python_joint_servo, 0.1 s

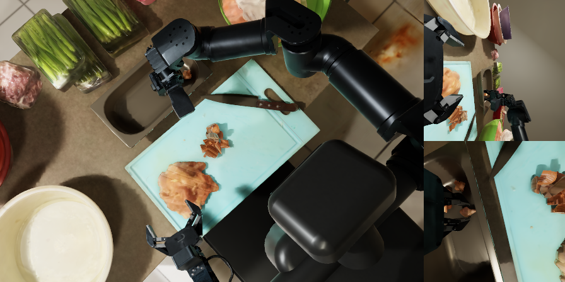R joints -75 -9 97 -51 21 -29 66, 529 -16 21, 8 0 -100, 25 97 2, 33. L joints 70 12 6 -151 9 4 -2, 260 222 139, 96 -16 -24, -17 -99 -1, 107. Camera 206 108 1012, 11 -11 -99, -68 -73 0
right.servo_j([-1.314, -0.152, 1.693, -0.885, 0.373, -0.506, 1.154])
right.gripper.move(0.033)
left.servo_j([1.230, 0.218, 0.109, -2.638, 0.151, 0.069, -0.032])
left.gripper.move(0.107)

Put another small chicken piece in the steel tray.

right.servo_j([-1.316, -0.158, 1.689, -0.901, 0.370, -0.500, 1.165])
right.gripper.move(0.034)
